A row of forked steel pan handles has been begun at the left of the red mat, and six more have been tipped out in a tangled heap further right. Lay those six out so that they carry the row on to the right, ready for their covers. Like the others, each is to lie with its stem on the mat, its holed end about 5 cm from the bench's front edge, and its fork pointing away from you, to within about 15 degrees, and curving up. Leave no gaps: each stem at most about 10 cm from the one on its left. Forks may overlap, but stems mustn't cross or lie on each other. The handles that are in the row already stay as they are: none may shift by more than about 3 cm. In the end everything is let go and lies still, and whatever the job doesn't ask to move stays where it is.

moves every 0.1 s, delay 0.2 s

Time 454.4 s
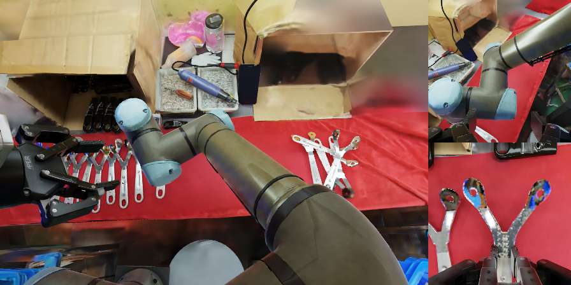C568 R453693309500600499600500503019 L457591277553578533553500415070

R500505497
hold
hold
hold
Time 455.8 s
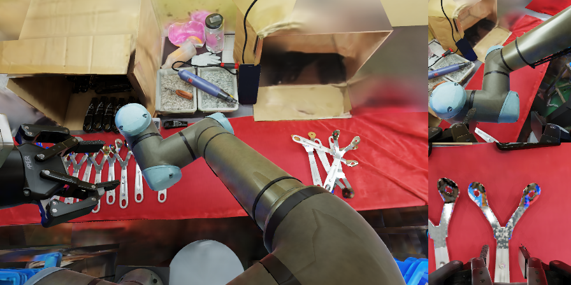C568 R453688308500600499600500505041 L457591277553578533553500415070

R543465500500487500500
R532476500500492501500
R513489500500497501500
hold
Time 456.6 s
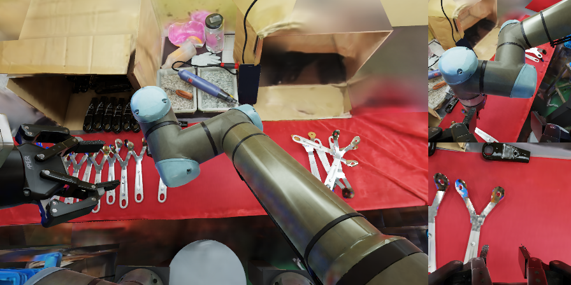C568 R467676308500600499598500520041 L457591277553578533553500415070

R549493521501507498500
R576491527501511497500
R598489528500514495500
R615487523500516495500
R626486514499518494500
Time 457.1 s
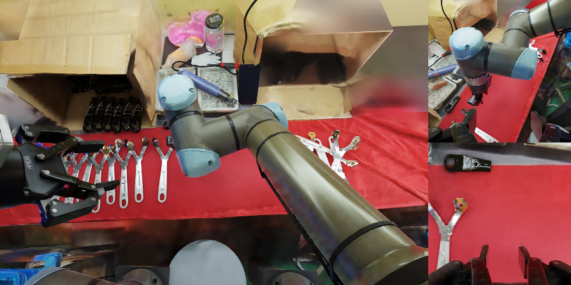C568 R496673318504600499600496505041 L457591277553578533553500415070

R632486501499520494500
R631487488498520494500
R626488474498520495500
R615490463497519495500
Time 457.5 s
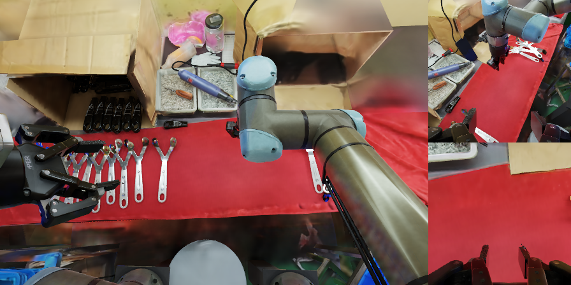C568 R537669319510599496598489484041 L457591277553578533553500415070

R601491456496518495500
R584493454496516496500
R566494457497514497500
R547496465498510498500
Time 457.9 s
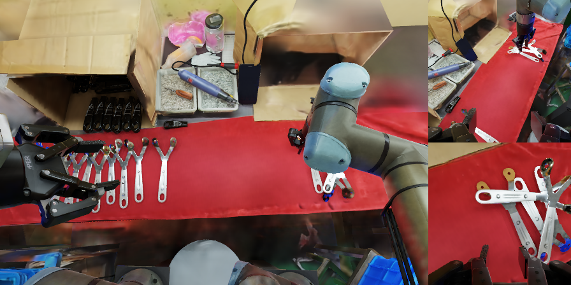C568 R576665305515598489591482463041 L457591277553578533553500415070

R528497477498506499500
R512499489
R503500497
hold
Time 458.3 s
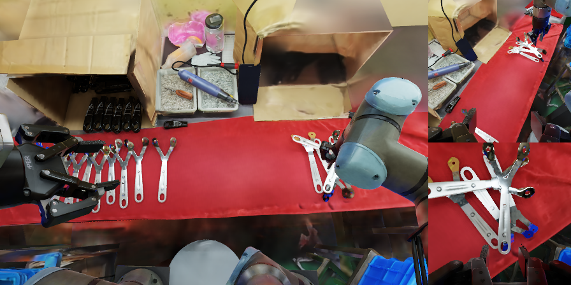C568 R588664295515598485587480455041 L457591277553578533553500415070

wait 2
R502508499
R506528497
R509551492501500500500
R510564486
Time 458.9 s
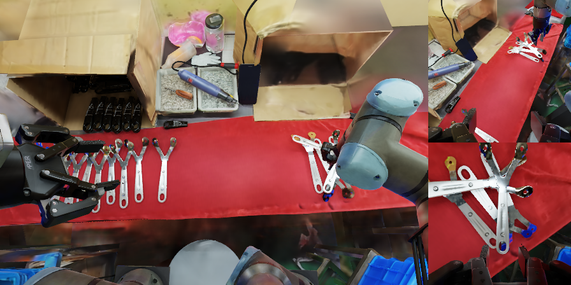C568 R589667295515598486587480455041 L457591277553578533553500415070

R506559483
R503541486501499500500
R501519493
R500505498
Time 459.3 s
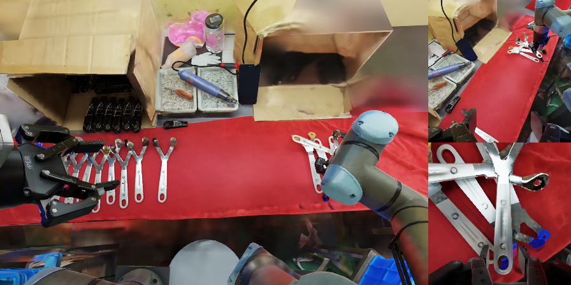C568 R592688290516598487587480455041 L457591277553578533553500415070

hold
hold
hold
R500500500500501501460
R500500500500501501460
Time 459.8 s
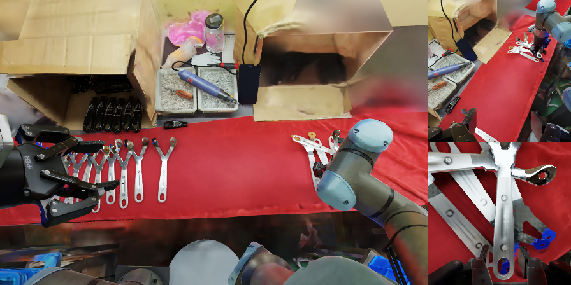C568 R592689289516598488587480455041 L457591277553578533553500415070

R501500500500500500460
R500500500500500500473
R500500500500500500474
R499500500500500500474
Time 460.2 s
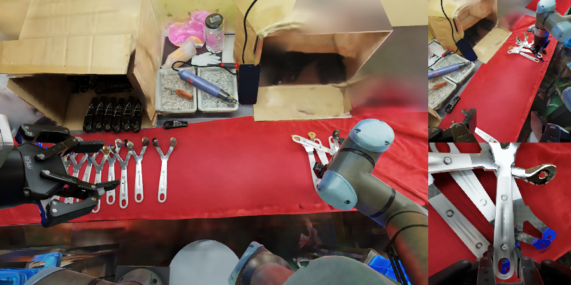C568 R592689289516598488587481455027 L457591277553578533553500415070

R500492500
R501485500
R500471500
R501464501
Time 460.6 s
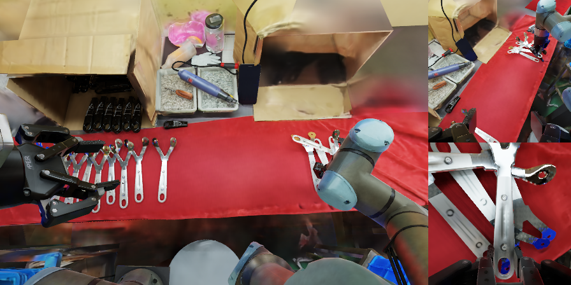C568 R592687289515598487587481455027 L457591277553578533553500415070

R501450501
R500444501
R500460500
R500483500
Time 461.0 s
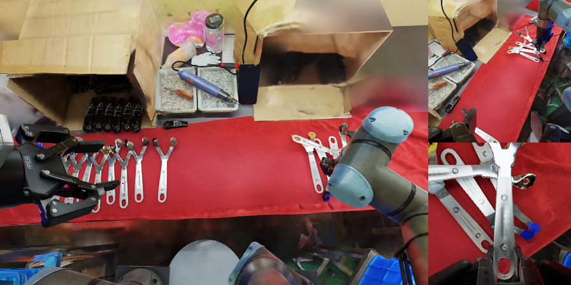C568 R592671289515598487587481455027 L457591277553578533553500415070

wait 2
R497501502
R487503509500498501490
R472506518501496501490
R455509527503493501490
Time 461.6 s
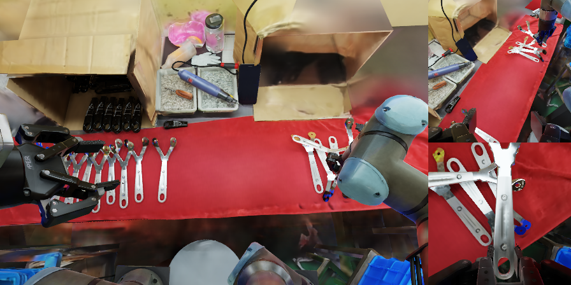C568 R591667290515598488587481455027 L457591277553578533553500415070

R440513530504491502490
R425516530504490503490
R412518527503489504490
R401520521503488504490
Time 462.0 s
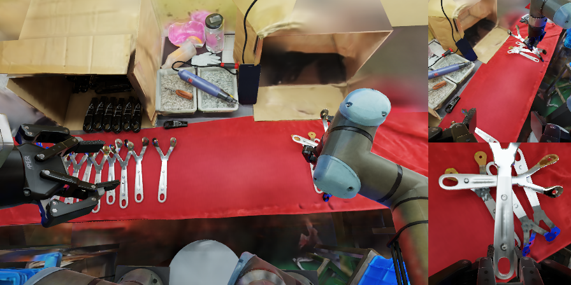C568 R571671300514599493592484464027 L457591277553578533553500415070

R394520512503487504490
R390521501503486505490
R389521489502486505490
R392521478501487505490
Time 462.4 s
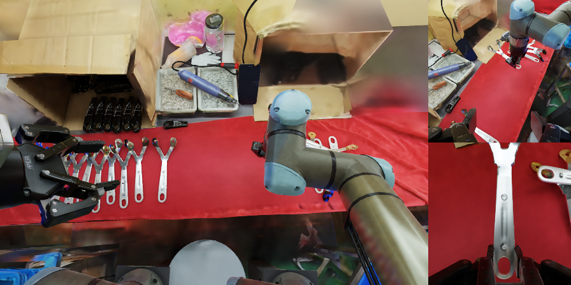C568 R533678306510600499597490478027 L457591277553578533553500415070

R399520469500488505490
R409518464500489505490
R423516462499490504490
R438513463499492503490
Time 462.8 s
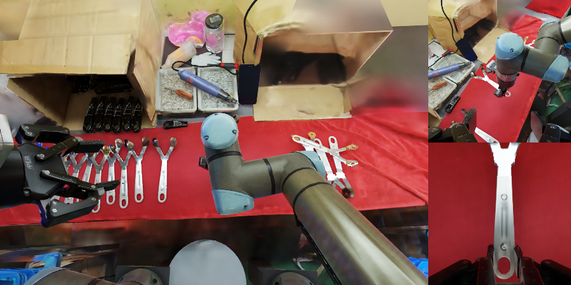C568 R496686296503600501600497494027 L457591277553578533553500415070

R455510469499494502490
R472505481500496501490
R488503491
R497501498
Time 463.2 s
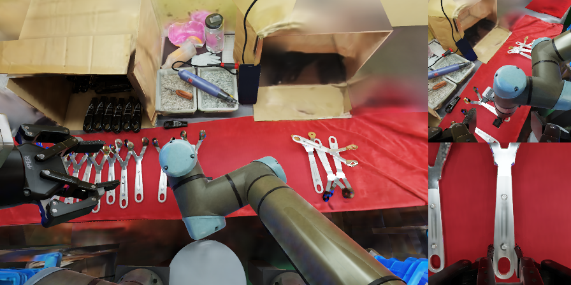C568 R478690284500600500600500503027 L457591277553578533553500415070

hold
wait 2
R499506500
R498518500
R497524499
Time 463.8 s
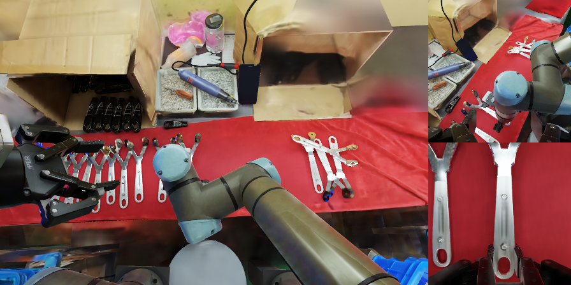C568 R477690284500600500600500503027 L457591277553578533553500415070

R499517499
R500506499
hold
hold
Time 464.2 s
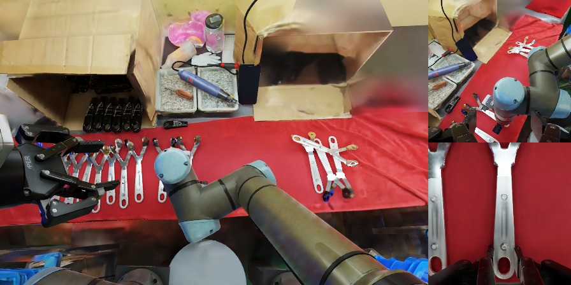C568 R476696284500600500600500503027 L457591277553578533553500415070

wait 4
R500500500500501500515
R500499500500501500515
R500499500500500500515
R500500500500500500509
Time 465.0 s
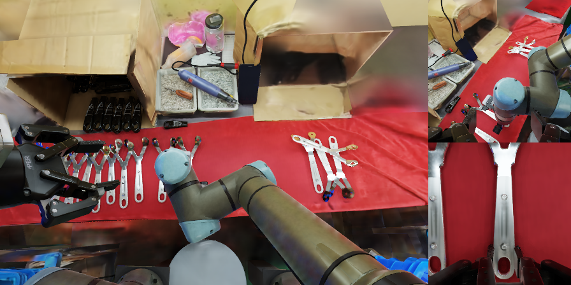C568 R476696284500600500600500503032 L457591277553578533553500415070

R500485500
R500470500
R509460500500508501500
R519463500500516501500
